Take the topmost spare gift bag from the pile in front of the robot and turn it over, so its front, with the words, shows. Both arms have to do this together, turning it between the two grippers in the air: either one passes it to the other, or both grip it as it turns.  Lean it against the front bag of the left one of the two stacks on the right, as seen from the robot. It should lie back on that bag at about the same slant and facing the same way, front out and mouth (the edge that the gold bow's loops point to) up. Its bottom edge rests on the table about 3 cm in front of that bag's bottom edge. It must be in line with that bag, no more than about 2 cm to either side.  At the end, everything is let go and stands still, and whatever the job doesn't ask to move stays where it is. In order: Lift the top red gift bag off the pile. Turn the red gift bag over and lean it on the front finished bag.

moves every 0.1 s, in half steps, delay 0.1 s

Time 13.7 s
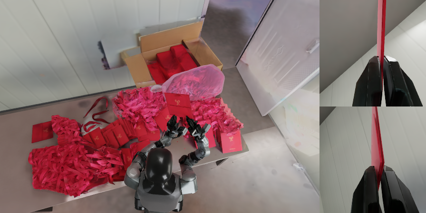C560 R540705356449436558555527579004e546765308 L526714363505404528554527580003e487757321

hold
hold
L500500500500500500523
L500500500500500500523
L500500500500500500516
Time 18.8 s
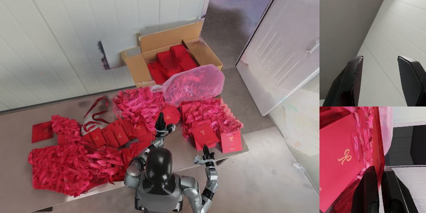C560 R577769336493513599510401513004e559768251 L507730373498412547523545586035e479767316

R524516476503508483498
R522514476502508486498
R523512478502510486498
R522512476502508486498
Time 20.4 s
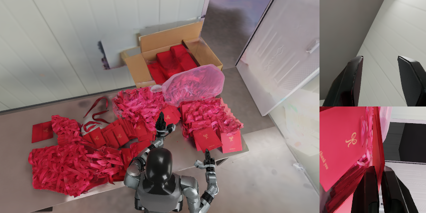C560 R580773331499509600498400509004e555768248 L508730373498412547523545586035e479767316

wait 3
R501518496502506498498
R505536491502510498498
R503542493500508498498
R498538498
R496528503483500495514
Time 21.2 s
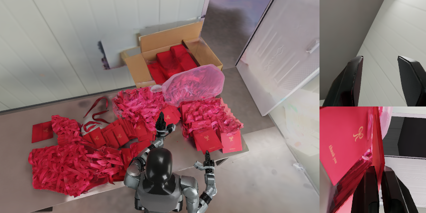C560 R581778330504508600497400508004e553768248 L508730373498412547523545586035e479767316

R494524503470498493512
R493520505460498488520
R491516508460498490512
R491518510458500489518
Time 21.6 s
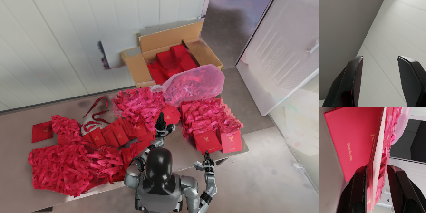C560 R581782330505528596492405529026e555768248 L508730373498412547523545586035e479767316

R492520511458500489513
R490520514458498489519
R490522514458498489513
R490526516458500489517
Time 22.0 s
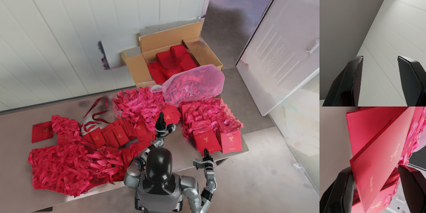C560 R581785332507552585485416552049e559768251 L508730373498412547523545586035e479767316

R490530516456500489511
R492534511458500489506
R495538507460500488500
R499528494474502492500
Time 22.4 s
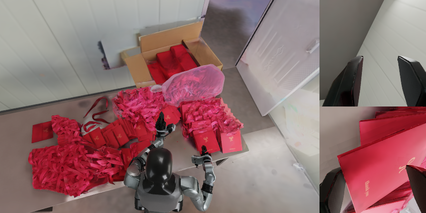C560 R579790335510570571480432570060e563768257 L508730373498412547523545586035e479767316

R503516483487502496500
R506498475
R508484472
R507452479
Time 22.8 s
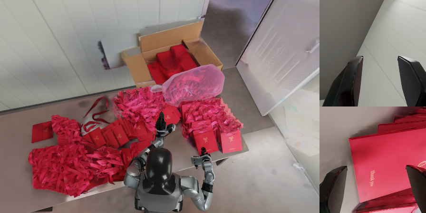C560 R580792331512574566480437575060e565767257 L508730373498412547523545586035e479767316

R503424491
R497402507
R496400515
R498432512
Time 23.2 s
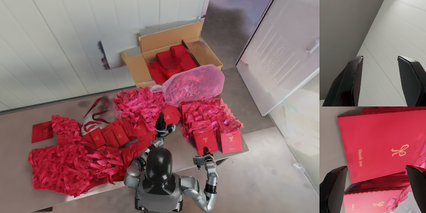C560 R580777331512574567478437574060e569764257 L508730373498412547523545586035e479767316

R500472502e517486507
R501498496e506494497
R502498500
R501498504
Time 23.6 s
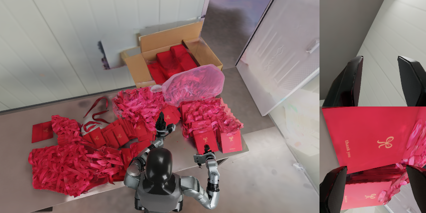C560 R580773331512574566479437574060e572762259 L508730373498412547523545586035e479767316

hold
hold
hold
hold
hold
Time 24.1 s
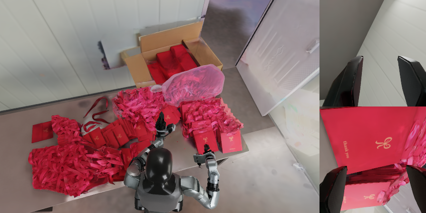C560 R580773332512574567479436574060e573762259 L508730373498412547523545586035e479767316

hold
hold
hold
hold
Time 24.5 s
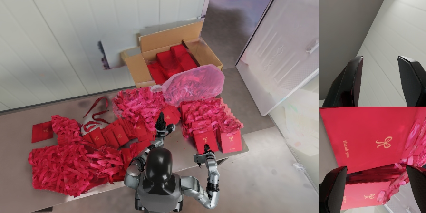C560 R580773332512574567479436574060e573762259 L508730373498412547523545586035e479767316

hold
hold
hold
hold
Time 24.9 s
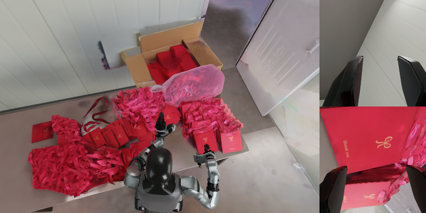C560 R580773332512574567479436574060e573762259 L508730373498412547523545586035e479767316

hold
hold
hold
hold
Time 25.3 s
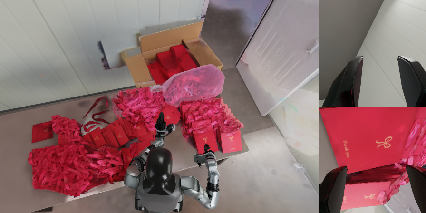C560 R580773332512574567479436574060e573762259 L508730373498412547523545586035e479767316

done
